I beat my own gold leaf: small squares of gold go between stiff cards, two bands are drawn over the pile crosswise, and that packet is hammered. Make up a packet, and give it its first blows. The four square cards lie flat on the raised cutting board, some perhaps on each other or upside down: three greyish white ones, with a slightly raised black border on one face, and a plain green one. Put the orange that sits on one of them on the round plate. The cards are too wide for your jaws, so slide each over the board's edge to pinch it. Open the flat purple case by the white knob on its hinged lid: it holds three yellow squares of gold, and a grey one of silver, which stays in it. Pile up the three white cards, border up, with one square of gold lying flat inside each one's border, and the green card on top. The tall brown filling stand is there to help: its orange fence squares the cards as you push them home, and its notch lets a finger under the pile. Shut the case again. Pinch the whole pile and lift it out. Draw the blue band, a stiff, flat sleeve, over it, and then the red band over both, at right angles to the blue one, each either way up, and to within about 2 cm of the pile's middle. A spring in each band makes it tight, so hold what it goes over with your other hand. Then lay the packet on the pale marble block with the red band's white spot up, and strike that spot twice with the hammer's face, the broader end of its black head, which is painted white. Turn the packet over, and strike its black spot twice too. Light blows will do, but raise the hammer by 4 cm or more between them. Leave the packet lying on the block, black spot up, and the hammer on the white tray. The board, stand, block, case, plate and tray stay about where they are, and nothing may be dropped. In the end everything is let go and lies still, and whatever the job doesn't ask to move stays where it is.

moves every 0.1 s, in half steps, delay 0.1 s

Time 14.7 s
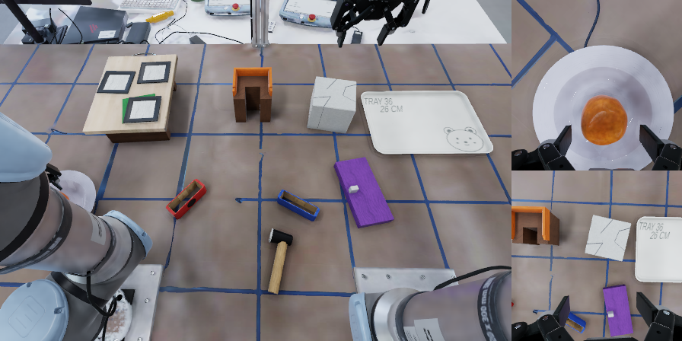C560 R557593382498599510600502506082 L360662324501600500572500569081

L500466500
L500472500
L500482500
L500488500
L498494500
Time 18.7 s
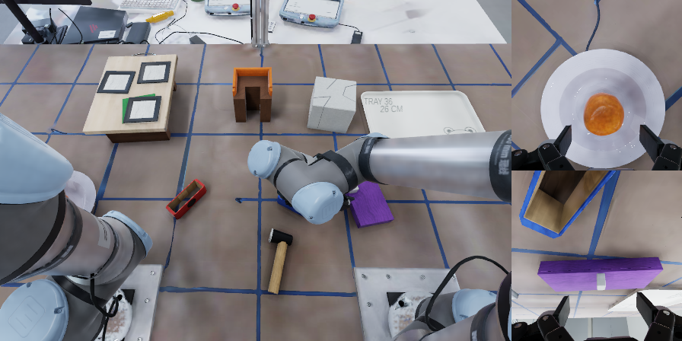C560 R562663331573567514481500598078 L360657324501600500572500569081

R518514503498500500463
R520516505498500500477
R522520505498500500490
R524522505500500500495
R526524505
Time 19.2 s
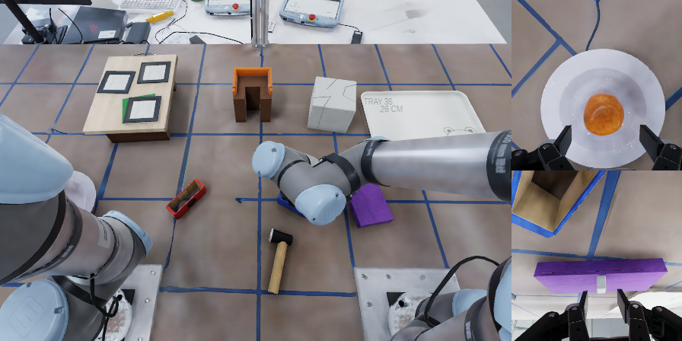C560 R565665332573567514481501598038 L360657324501600500572500569081

R528526505
R528524505
R526522505
R520516503
R516512503
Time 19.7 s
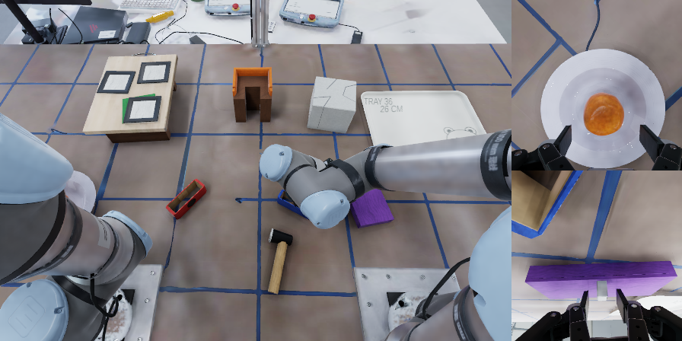C560 R568669332573567514481500598036 L360657324501600500572500569081

R510508502
R506504502
R504502500500500500464
R502502500500500500464
R502500500500500500464
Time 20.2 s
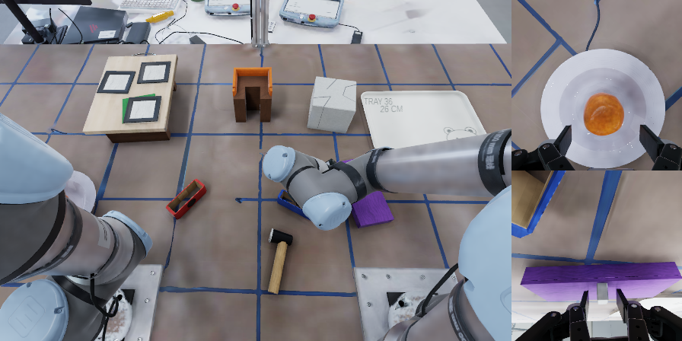C560 R570670333573567514481500598036 L360657324501600500572500569081

hold
R500500500498500500473
R500500500498500500485
R500500500500500500485
R500500500500500500485
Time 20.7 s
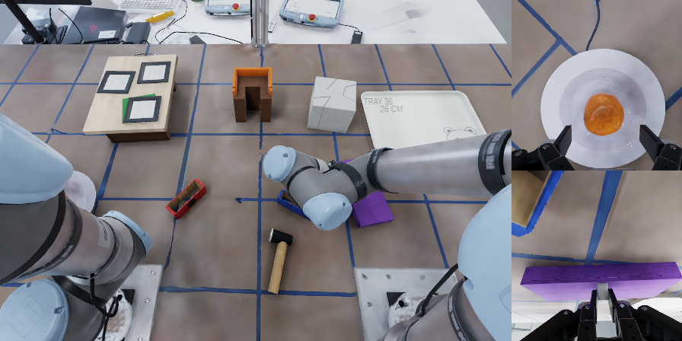C560 R570670333573567514481501598015 L360657324501600500572500569081

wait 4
R500498500500500504490
R500494500498500508490
R502488500495500520490
R504480502495502528490
R508474502493500540490
R512468502490500548490
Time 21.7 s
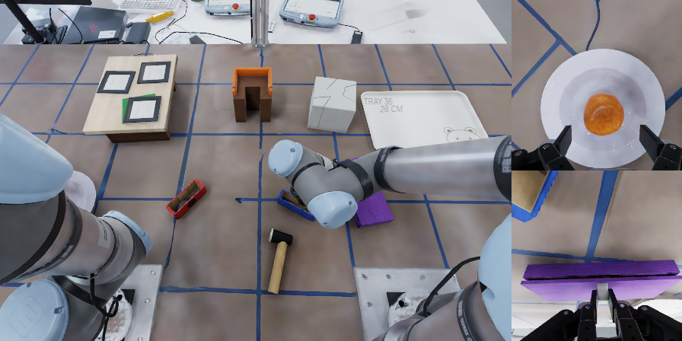C560 R570669333569572512481501598015 L360657324501600500572500569081

R516464503490500554490
R518462503490500556490
R520462503490500558490
R522462505490500558490
R524464505490500560490
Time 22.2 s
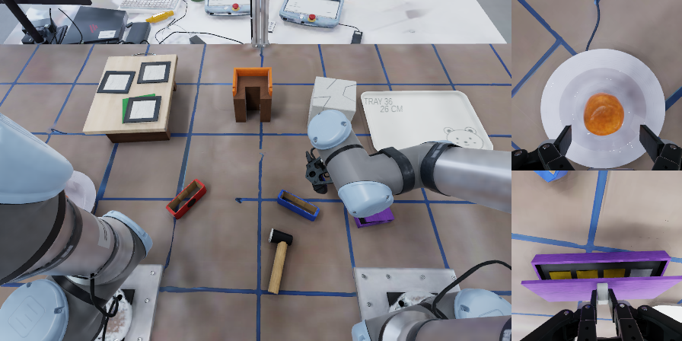C560 R573664333547588508481501598015 L360657324501600500572500569081

R526464505490500560490
R528468505490500560490
R530468505490500560490
R532472505490500560490
R534472507490500562490
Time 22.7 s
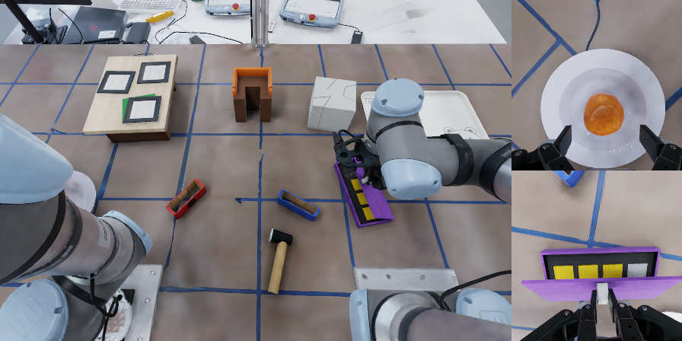C560 R577659334517598502481501598015 L360657324501600500572500569081

R534476507490500562490
R536478509490500562490
R536480509490500562490
R538482509490500560490
R540484509490502560490
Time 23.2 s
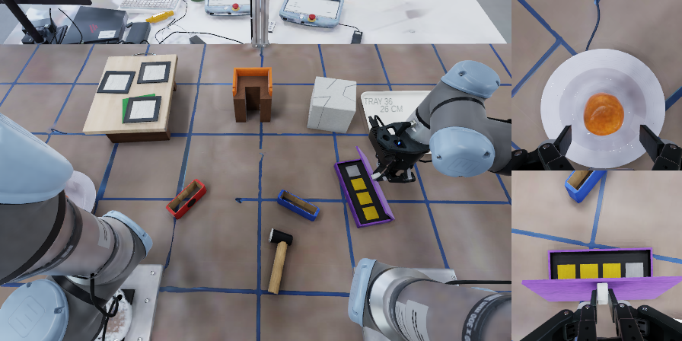C560 R582656335485599496481501598015 L360657324501600500572500569081

R540488509490502560490
R542490509490502562490
R542492509490502562490
R542496509490500562490
R542498509490500562490
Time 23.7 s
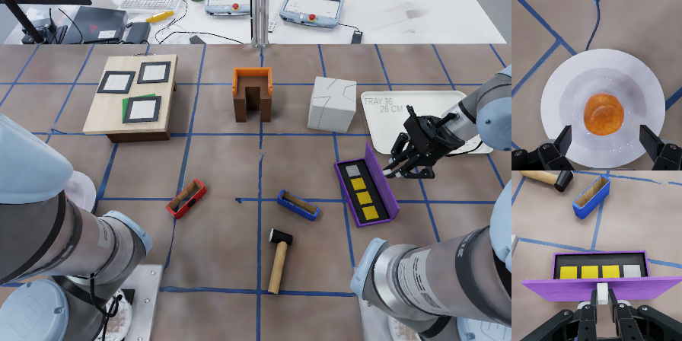C560 R588654336456589491481501598015 L360657324501600500572500569081

R542502507488500562490
R540504507488500562490
R540508507488502562490
R540510507488502560490
R536512507490502556490
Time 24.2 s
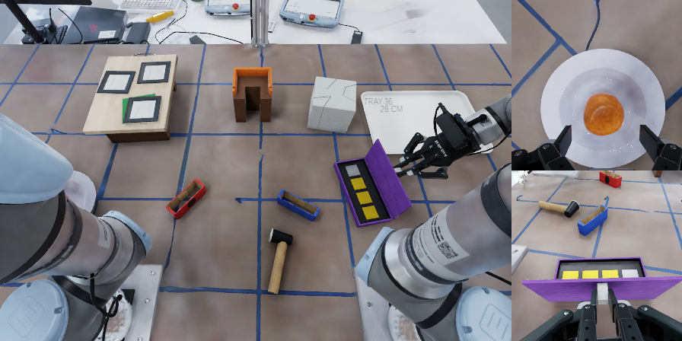C560 R594655337430570486481500598015 L360657324501600500572500569081

R532514507490502552490
R526512505493500544490
R522510505493500536490
R514506502495500524490
R508504500497500516490
